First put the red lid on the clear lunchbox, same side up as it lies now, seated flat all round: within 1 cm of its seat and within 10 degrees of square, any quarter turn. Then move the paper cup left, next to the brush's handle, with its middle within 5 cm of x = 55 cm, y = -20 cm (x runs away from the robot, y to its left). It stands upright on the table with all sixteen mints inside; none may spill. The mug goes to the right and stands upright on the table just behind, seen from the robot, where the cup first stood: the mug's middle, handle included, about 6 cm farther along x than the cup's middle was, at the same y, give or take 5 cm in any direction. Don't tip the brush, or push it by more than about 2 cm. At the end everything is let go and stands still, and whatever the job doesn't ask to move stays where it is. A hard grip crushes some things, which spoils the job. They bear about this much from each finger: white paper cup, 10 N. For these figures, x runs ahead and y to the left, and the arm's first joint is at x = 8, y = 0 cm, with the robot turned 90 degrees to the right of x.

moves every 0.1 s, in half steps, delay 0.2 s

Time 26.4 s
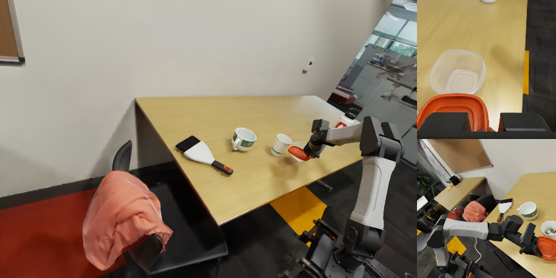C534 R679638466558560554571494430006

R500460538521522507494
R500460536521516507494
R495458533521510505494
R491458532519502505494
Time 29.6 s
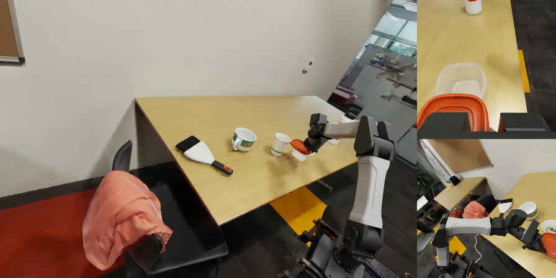C534 R680632473564557552561504421006

R581566542490488503494
R569580530486486502494
R550578525486486502494
R538568521488486502494
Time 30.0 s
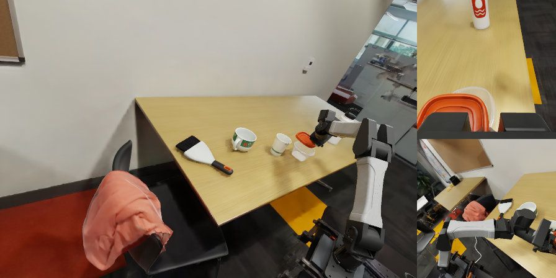C534 R690628483562553558563510423006

R531560517490488503494
R532560511490492503494
R528562500488494502494
R527568494486496502494
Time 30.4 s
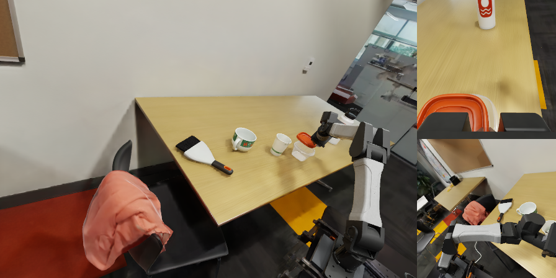C534 R694630488559553562568510427006

R527572494486498502494
R530572495488498502494
R532574495488498502494
R534574495488500502494
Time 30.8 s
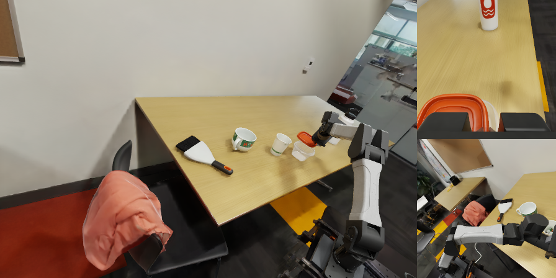C534 R696630490558552563569511428006

R529568493488500502494
R524564488488500502494
R520562487486498502494
R520562487488498502494
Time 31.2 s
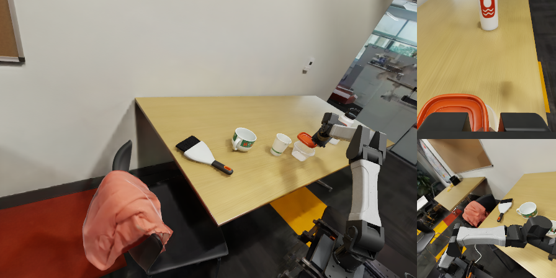C534 R697632492558552563569511428006

R520562487488500502494
R522562484488500502494
R518556487490500502494
R511536490492500501494
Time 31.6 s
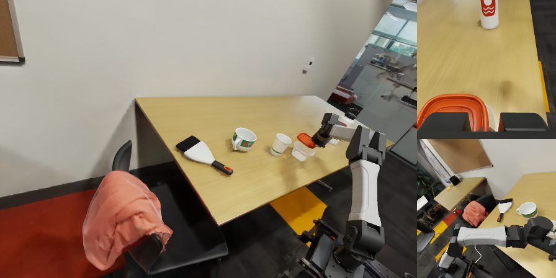C534 R698634491557554562569510428006

R501512496
R496498501
R494494503
R496494503
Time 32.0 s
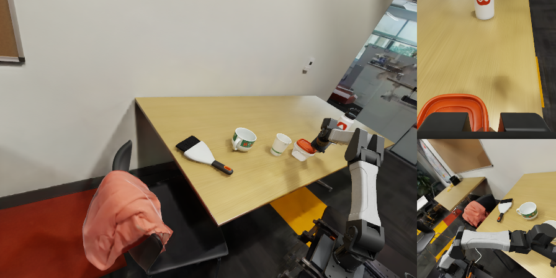C534 R700641490557557559569507428006

R496494503
R496494503
R496496503
R496496503
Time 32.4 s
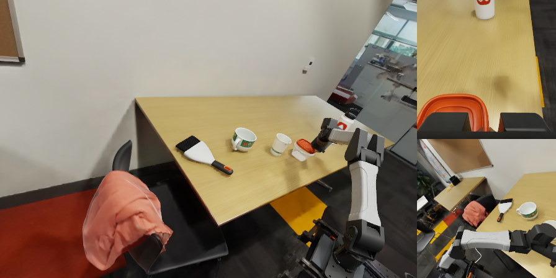C534 R700640490557557559569507428006

R498496500
hold
hold
hold
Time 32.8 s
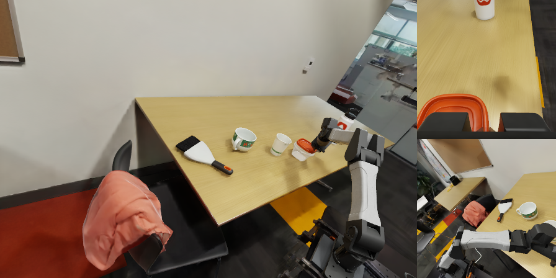C534 R700640490557557560569507428006

R500504500
R500508500
R500512500
R500514500
R500514500
R500516498
R500516498
R500516498
R499516496500500500514
R499518496498500500512
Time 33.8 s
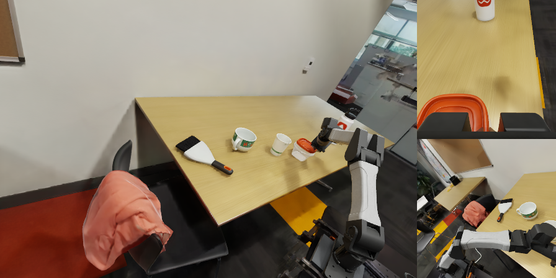C534 R701640490557556560569507428006

R499522492496500501512
R498524488494500501500
R498524488494500501500
R499518492
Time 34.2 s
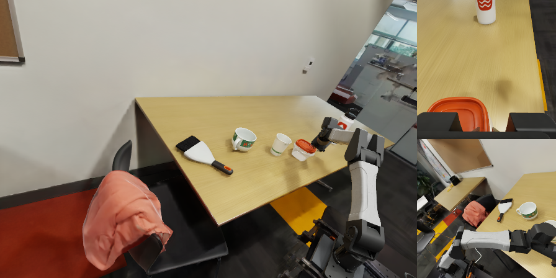C534 R701639491557555561569509428017

R499508496
R500484502
R503464508
R500442512504500497500
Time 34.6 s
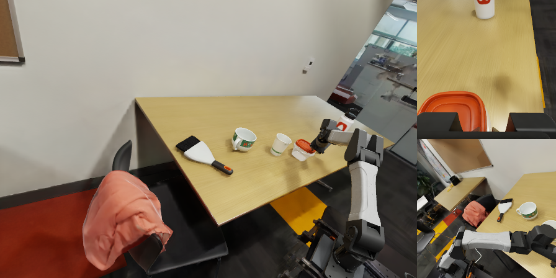C534 R700642490557556560569507428017

R497418519509500495500
R487408508511500492500
R475400496511500490500
R458404480508500489514
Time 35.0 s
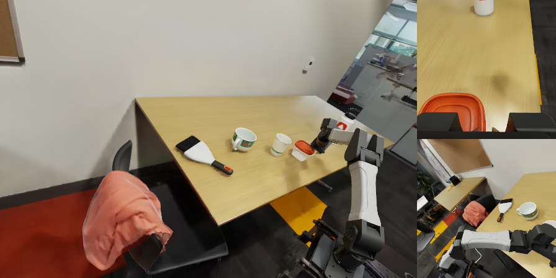C534 R700642489557559558569505427017

R452402477510498486514
R457408480510500488506
R467416483510500488500
R482422489511502490500
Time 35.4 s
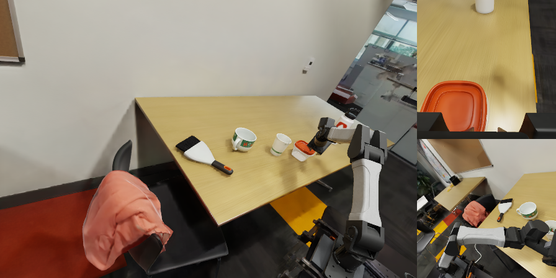C534 R694640484558559557570501428032

R488426490511504492500
R489424496511502492500
R486422498513502492500
R484420500513502494500
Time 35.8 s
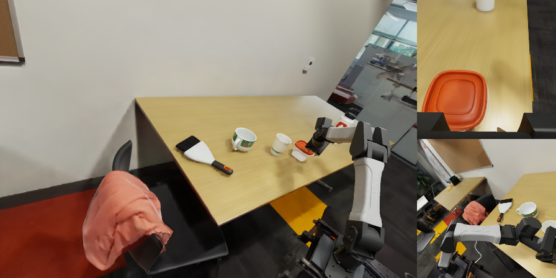C534 R690640479559559555570498428031

R482418501513502494500
R484420500513502494500
R488422502513502494500
R493424507516502496500
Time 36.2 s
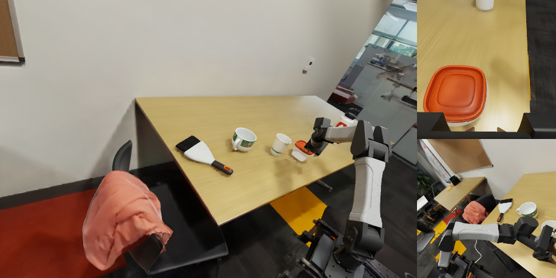C534 R688639477560559555570496429031

R496426511516502496500
R498424512516502496500
R498424512516502498500
R496424513516500498500
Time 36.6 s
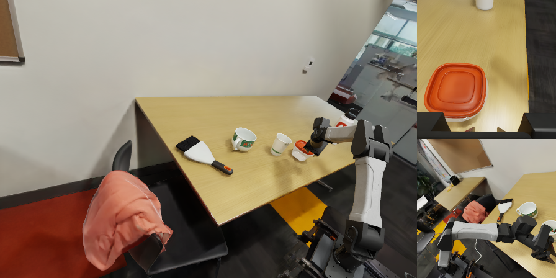C534 R687639476560558554570495428031

R496430513514500498500
R498450510510500498500
R499478504
hold
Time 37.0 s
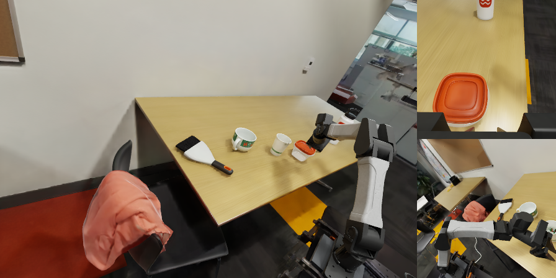C534 R687631478561555557570498428031

R500506502
R500506502
R500506502
R500506502
R500504502
R500506502
R500504502
R500504502
R500504502
R489516496504492497540
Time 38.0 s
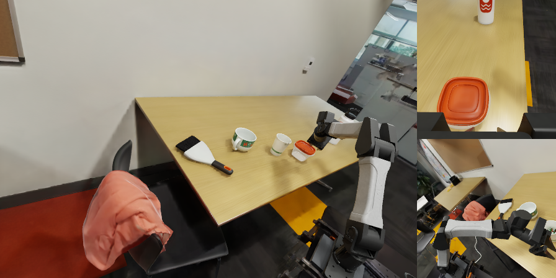C534 R687629478561554558570498428031

R478528489505484495540
R457554470503470491529
R439566457498458490507
R427556461502448488500
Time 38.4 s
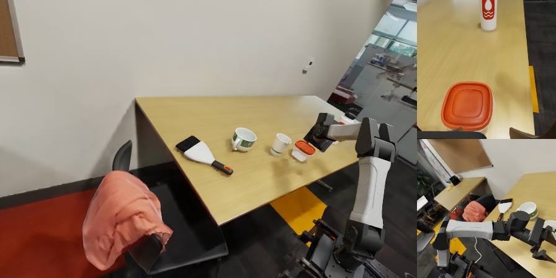C534 R686631479561548563571502430071

R424544469506444487500
R423542475506444487500
R424546477506444487500
R420556482506444489500
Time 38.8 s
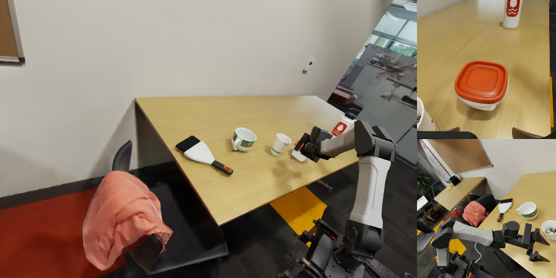C534 R677642475548540578585502447074

R422574482502444490500
R439588475491456491500
R445594470487462492500
R450576477493466495500
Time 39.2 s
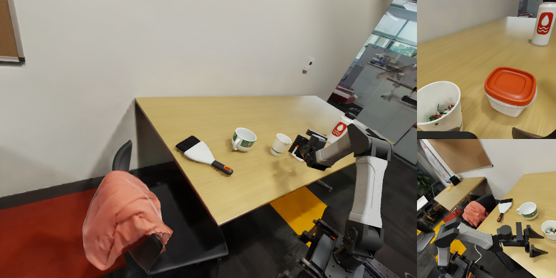C534 R667643476529527592595503469074

R453562483497468496500
R457562480495472497500
R466556477493478495500
R468552479493480495500
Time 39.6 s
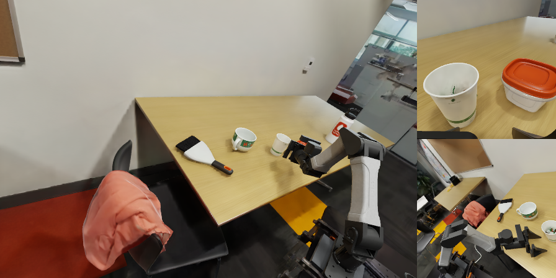C534 R661650477516525595598502483074

R473546480495482497500
R473546482495484497500
R475546482495484497500
R475542484497484496500
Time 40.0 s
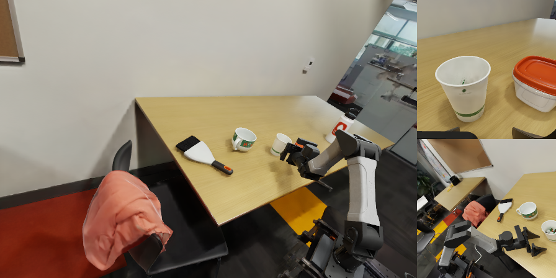C534 R658653477510523597599501490074

R478536487497484496500
R482532487495488497500
R486524488495490497500
R488518490498494498500
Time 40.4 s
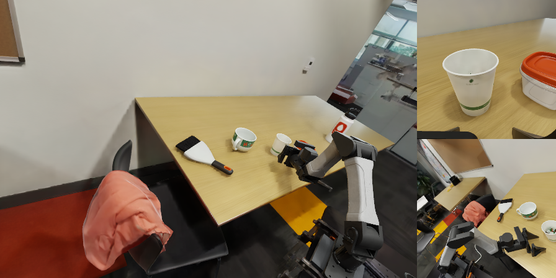C534 R656656476505523597600501495074

R491518491498494498500
R493518491498494498500
R492518489498494498500
R495516491
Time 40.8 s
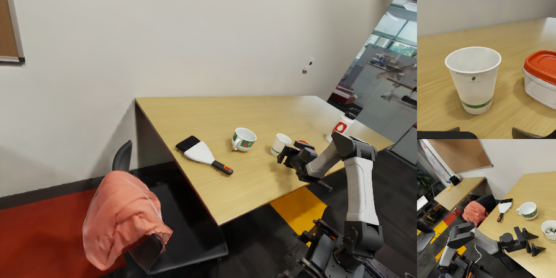C534 R655657476503523597600501496074

R497514490
R497510492
R499508492
R499508494
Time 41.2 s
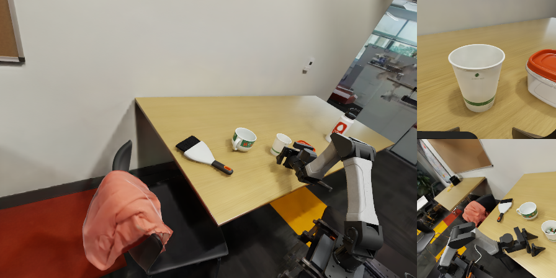C534 R655658476501523597600500498074

R499508494
R499506494
R499504496
hold
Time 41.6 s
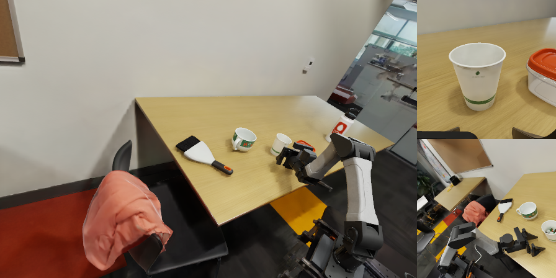C534 R655658475501524597600500499074

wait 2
R497502517
R493502533
R488502552
R488492567
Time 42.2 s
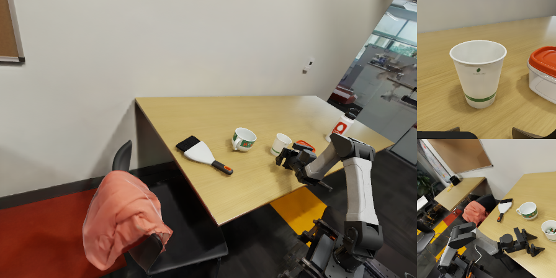C534 R654660475501525597600500499074

R491482574506502499500
R497482571506502499500
R502482554506504499500
R507484547506504499500
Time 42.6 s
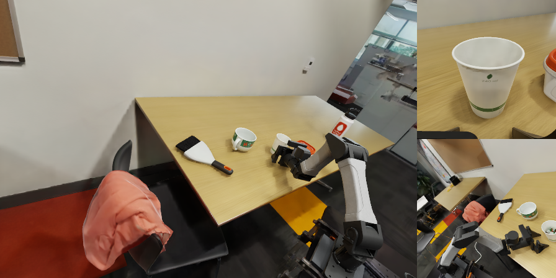C534 R651662483499527596600500502074

R507488543504504499500
R507486543
R506484538504504499500
R505484536504504499500
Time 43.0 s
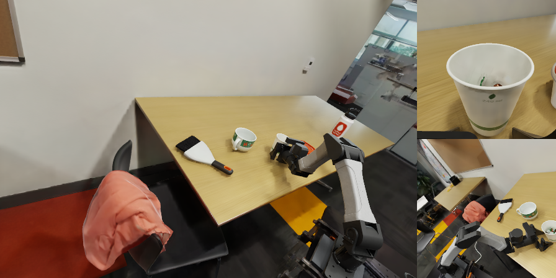C534 R650662489498526597600500502074

R507486533504504499500
R507486531504504499500
R507484531504504499500
R507484533504504499500
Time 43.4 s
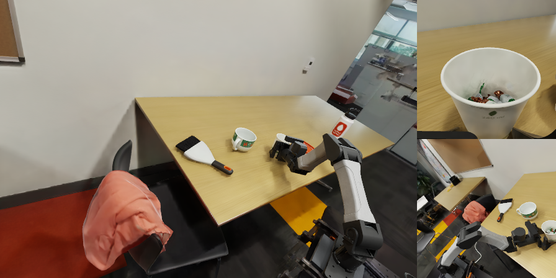C534 R650662492498526597600500502074

R507482529504504499500
R506484523504504499500
R507486519504504499500
R507486517504504499500
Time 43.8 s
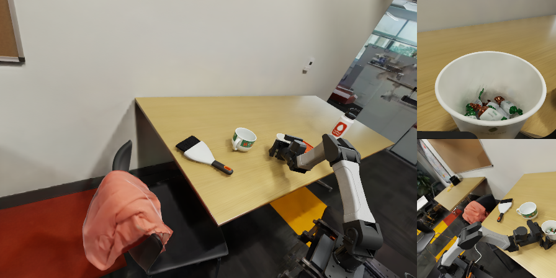C534 R650662494498526597600500502074

R506486515
R506484515504504499500
R506486513
R505490509
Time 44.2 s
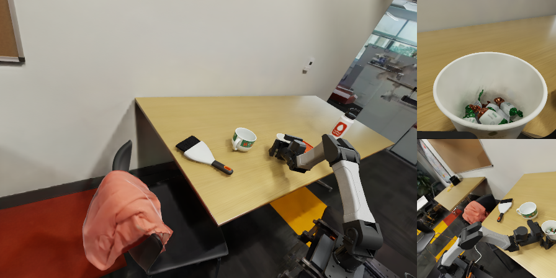C534 R651662495499526597600500501074

R503498504
hold
hold
hold
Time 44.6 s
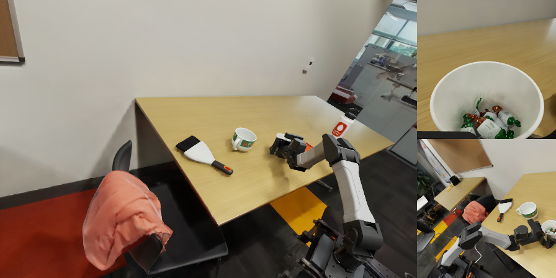C534 R651660497500524597600500500074

hold
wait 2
R500498500500500500492
R500498500500500500492
hold
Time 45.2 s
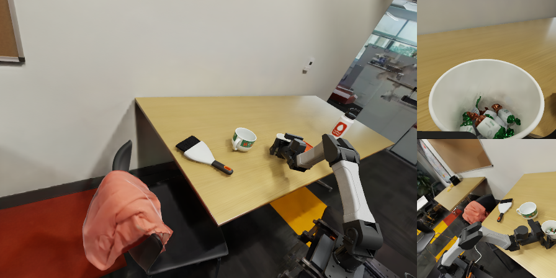C534 R651661497500524597600499500071

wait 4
R500486500
R500476500
R500464500
R500452500
R500452500
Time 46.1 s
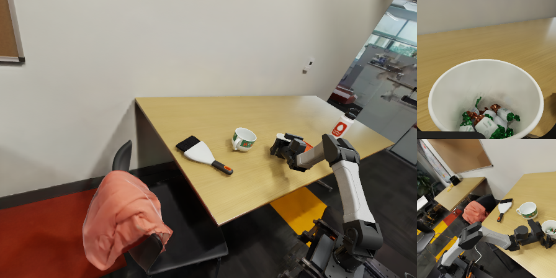C534 R651661497500525597600499500068

R500452502
R500452502
R500452502
R500452502
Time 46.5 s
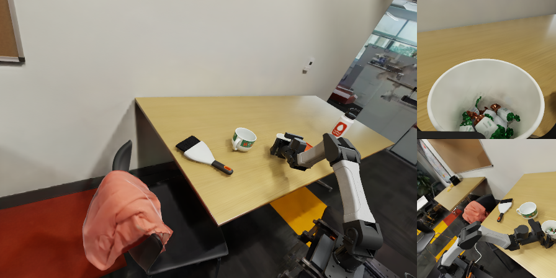C534 R651661496500527596600499500068

R500452502
R499454506506500501500
R499458508508500501500
R499472506
R500490502
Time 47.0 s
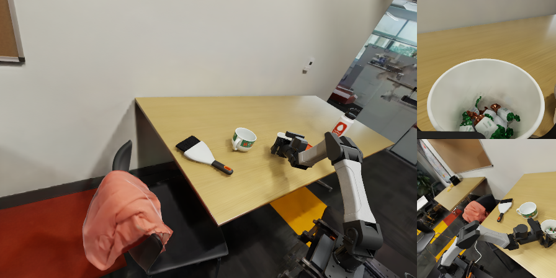C534 R651657496500526596600499500068

hold
R500506498
R500504500
R500504500
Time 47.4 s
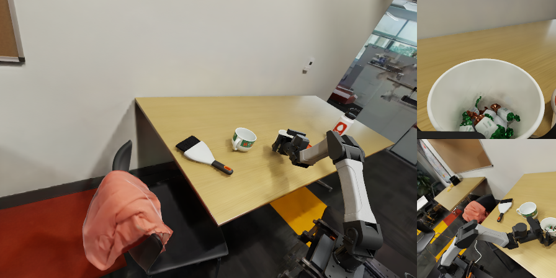C534 R651654497500525597600499500068

R500506500
R500506500
R500506498
R500506498
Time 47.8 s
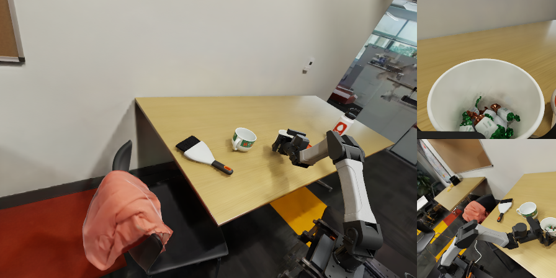C534 R651654497500524597600499500068

R500506498
R500508498
R500506498
R483508484498496500500
R467508471498494500500
R446506454496488501500
R432488450500484500500
R436466463506486501500
R434456466508484501500
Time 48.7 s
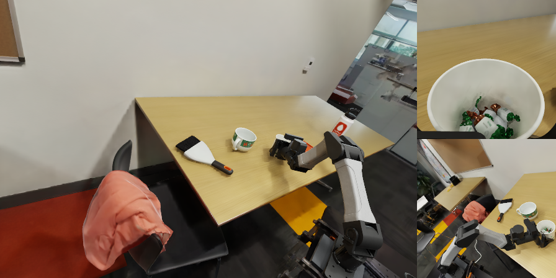C534 R647660490498528596600499503068

R435462461506484501500
R434472455504484499500
R432478452504482499500
R430478450504482499500
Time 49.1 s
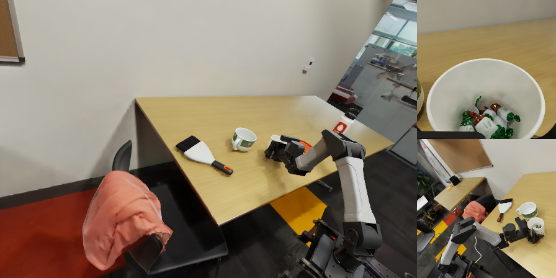C534 R637658482490526596600500510068

R432478454504482499500
R432476454504482501500
R430474454504482501500
R432476454504482499500
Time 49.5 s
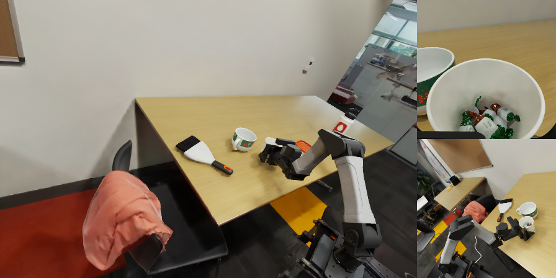C534 R626658472482527595598500519068

R430478452504482499500
R430478452504482501500
R434480453504484501500
R434482452504484501500
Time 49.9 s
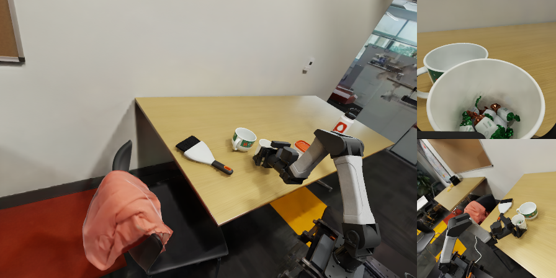C534 R615658463473526593596500528068

R438482455504486499500
R446482462504488499500
R464480477504492501500
R476486488504496501500
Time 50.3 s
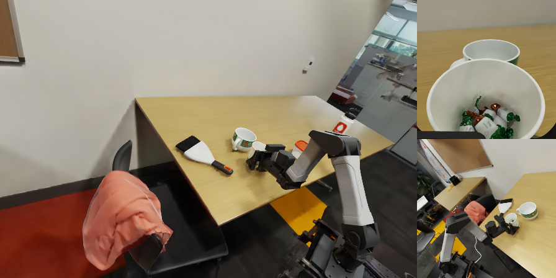C534 R604658454464526590593500537068

R480492491504498501500
R480496489504498501500
R482504487502498500500
R490516489
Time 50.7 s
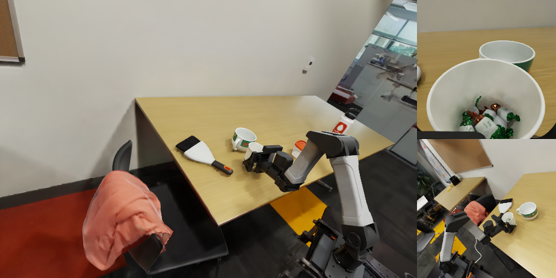C534 R600657450461524589591500541068

R497522492
R499530494
R500540490
R500546490493500497500
